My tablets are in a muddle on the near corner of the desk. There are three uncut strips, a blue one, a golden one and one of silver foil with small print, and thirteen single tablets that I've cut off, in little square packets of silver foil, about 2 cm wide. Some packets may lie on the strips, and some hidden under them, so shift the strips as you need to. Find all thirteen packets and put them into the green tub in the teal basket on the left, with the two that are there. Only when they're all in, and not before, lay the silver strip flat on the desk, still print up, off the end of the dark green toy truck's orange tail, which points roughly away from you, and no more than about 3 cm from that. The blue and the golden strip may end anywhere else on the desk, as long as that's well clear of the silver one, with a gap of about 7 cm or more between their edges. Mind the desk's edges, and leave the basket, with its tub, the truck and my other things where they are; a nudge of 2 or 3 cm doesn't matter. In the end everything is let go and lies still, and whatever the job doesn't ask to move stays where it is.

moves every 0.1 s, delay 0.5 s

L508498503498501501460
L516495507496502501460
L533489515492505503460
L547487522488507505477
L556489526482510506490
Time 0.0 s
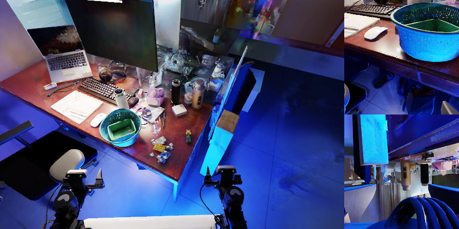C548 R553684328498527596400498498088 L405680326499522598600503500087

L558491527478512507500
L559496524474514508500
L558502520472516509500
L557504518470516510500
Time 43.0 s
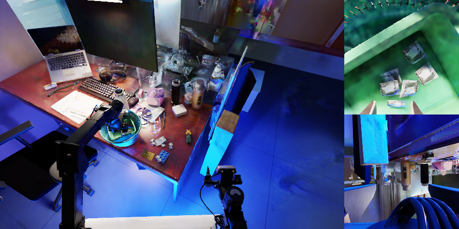C548 R553684328498527596400498498088 L427693388502597526600501491030

L502500501
hold
hold
hold
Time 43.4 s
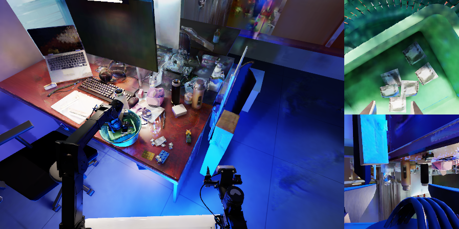C548 R553684328498527596400498498088 L427693389502597526600501491030

hold
L501490500
L501481499
L509463496501499500500
L516450492502497500500
L533452485504495501500
L544463479504492502500
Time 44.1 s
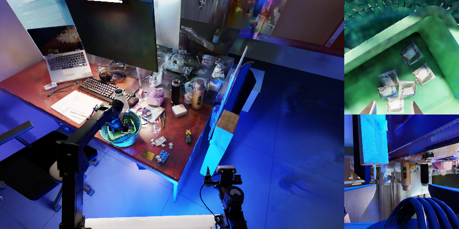C548 R553684328498527596400498498088 L428692389502597526600500491030

L554479476505490501500
L557490477508488501500
L557503478509487501500
L558508480511486501500
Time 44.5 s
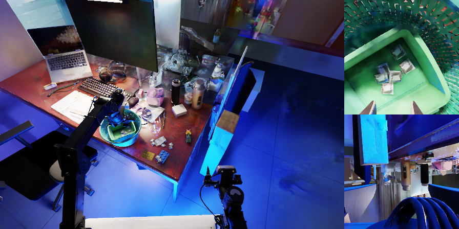C548 R553684328498527596400498498088 L433677388503595530600499492030

L556514482511486500500
L554521484511486500500
L551530485509487501500
L549532485509488501500
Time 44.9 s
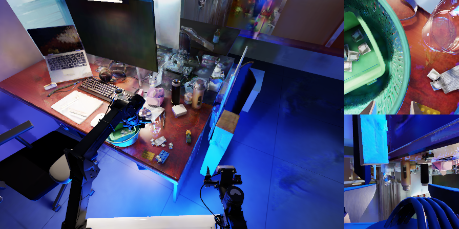C548 R553684328498527596400498498088 L456671379497594535600502501030

L543536487508490500500
L538540488507492500500
L523532495505494500500
L509523501504496500500
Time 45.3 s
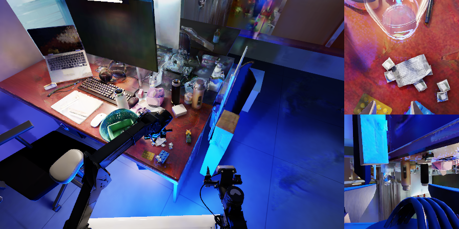C548 R553684328498527596400498498088 L479678370491589545599503514030

L501508505504497500500
L498501505503498500500
L497498504
L497498503
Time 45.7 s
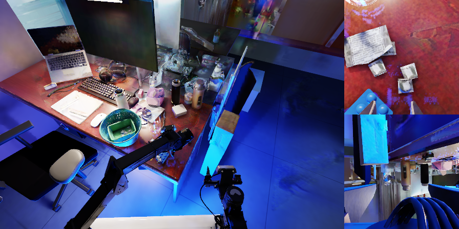C548 R553684328498527596400498498088 L497694363486586550597503523030

L497498503
L497498503
L497498503
L498497502
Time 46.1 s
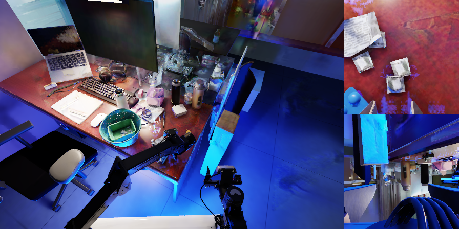C548 R553684328498527596400498498088 L499699363486585551597502525030

L499498501
L500498500
hold
hold
hold
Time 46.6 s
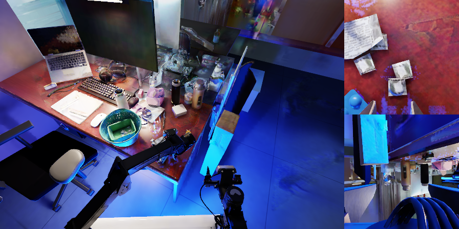C548 R553684328498527596400498498088 L498699364485584552597502525030

hold
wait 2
L501502502500499500500
L501505504500498500500
L500510504500497501500
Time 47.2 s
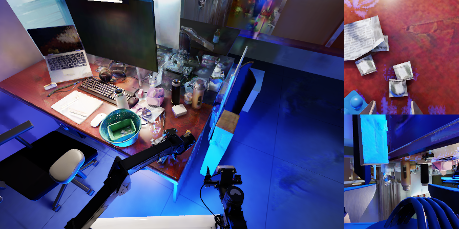C548 R553684328498527596400498498088 L498699364484584552597502526030

L499515503499497502500
L498514504499498502500
L498512504
L497512504
L498512505
L498513505
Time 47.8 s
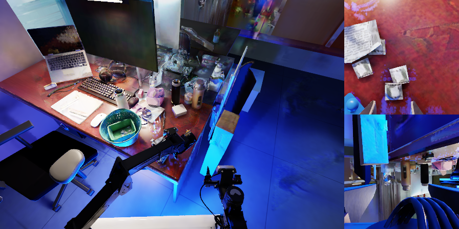C548 R553684328498527596400498498088 L499699365484584553596501528030

L498514504
L499511503
L498512500
L497512498
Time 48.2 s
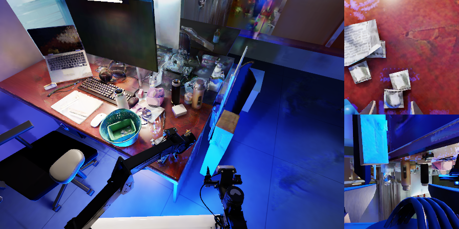C548 R553684328498527596400498498088 L498701367483584552596501530030

L498509498
L498508498498501501482
L498508498498501501482
L498508497497500501490
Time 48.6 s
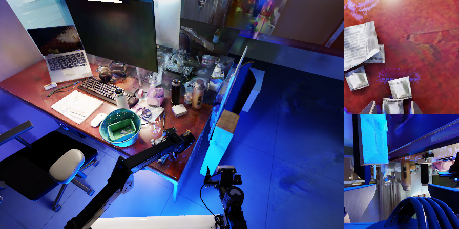C548 R553684328498527596400498498088 L498703368483583552595501530030

L498508497497500502494
L498508498497501501494
L499507498498501501494
L499507498498500501504
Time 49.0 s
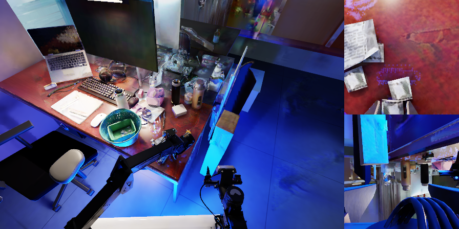C548 R553684328498527596400498498088 L498704368483583554595500530020

L499506498
L499506498
L499506498
L499506498
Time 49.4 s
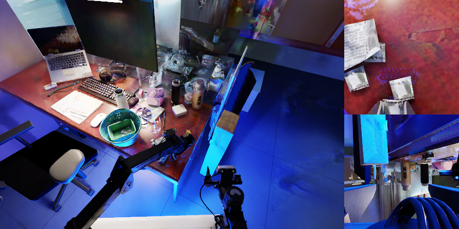C548 R553684328498527596400498498088 L497704368483583553595501530018

L499506498
L499506498
L499506498
L498496499
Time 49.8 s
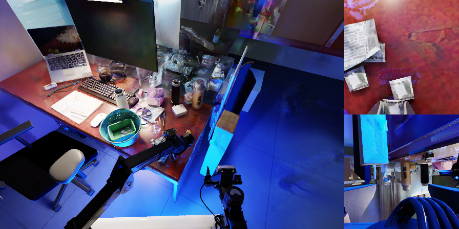C548 R553684328498527596400498498088 L497704368482583553595501530018

L497486499
L485465503498500500500
L476445508499501499500
L463436514499501497500
L455437516498501497500
L448449517496502498500
L445457517495503498500
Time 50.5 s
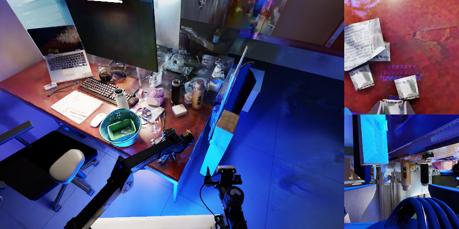C548 R553684328498527596400498498088 L496703367481585550595504530018

L442463519495503498500
L440468520494503498500
L439478521494504498500
L438487522495504498500
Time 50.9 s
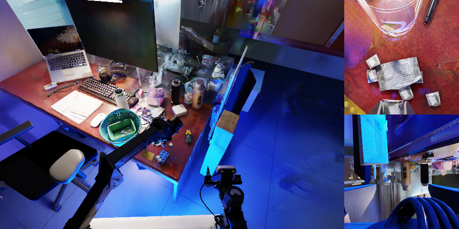C548 R553684328498527596400498498088 L481683373484588545595502530018

L443506524495504498500
L447517526497504498500
L463534525498504498500
L476544525500503498500
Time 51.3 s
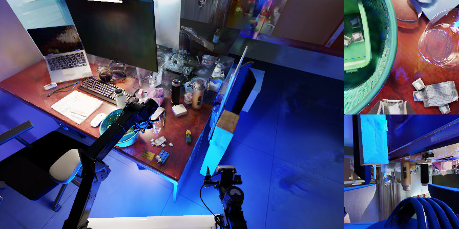C548 R553684328498527596400498498088 L457672381487592537596502529018

L491539520502503498500
L499530515504502499500
L502507511505501499514
L503492509505501499513
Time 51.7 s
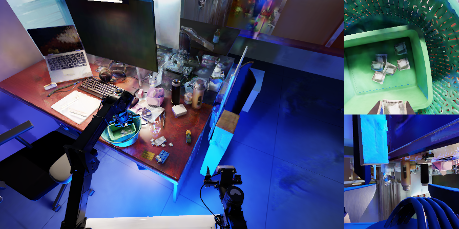C548 R553684328498527596400498498088 L433678389490596528596503527018

L503488506504501500508
L503490505503500500500
L502492504
L502493503
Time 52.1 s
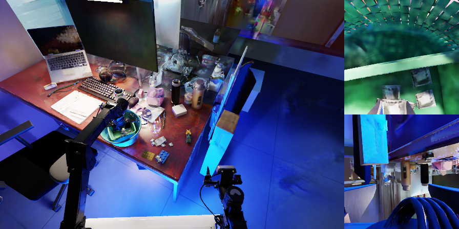C548 R553684328498527596400498498088 L428695393492596525597502525021

L502494503
L502495503
L501495503
L500497502
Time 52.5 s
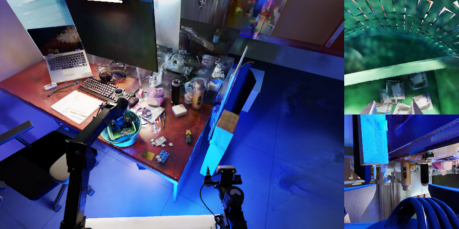C548 R553684328498527596400498498088 L428694394492596527597501525030

L500497502
L500498501
hold
hold
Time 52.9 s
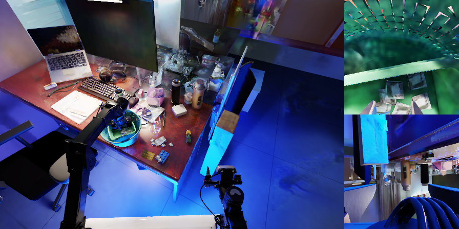C548 R553684328498527596400498498088 L428693394492596527597501525030

hold
L503490499
L506481498501500500500
L518465493502507500500
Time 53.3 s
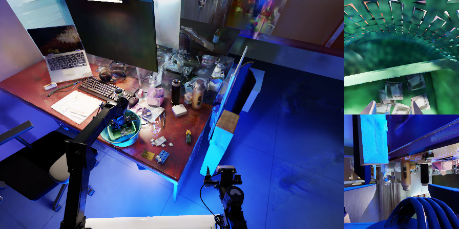C548 R553684328498527596400498498088 L428693395492596528597501525030

L527454488502514499500
L541453483502525499500
L550460479502532499500
L555478476501537500500
L556490476501538501500
L555501479501538501500
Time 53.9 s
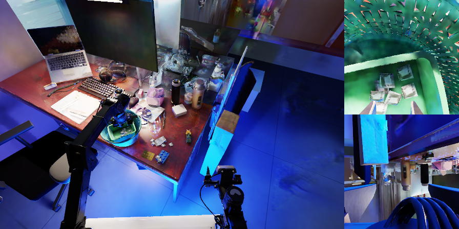C548 R553684328498527596400498498088 L431686394493595531597500523030

L554507481501539500500
L553516482501539500500
L553524482500539500500
L553535482499538501500
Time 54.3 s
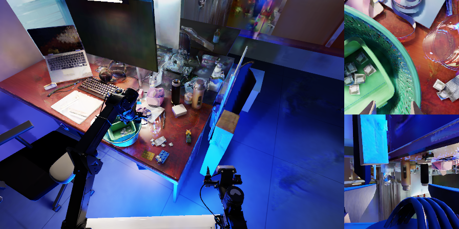C548 R553684328498527596400498498088 L452670387508593535598499481030

L554539480499538501500
L548545482499531500500
L542549484499525500500
L527540492499514500500
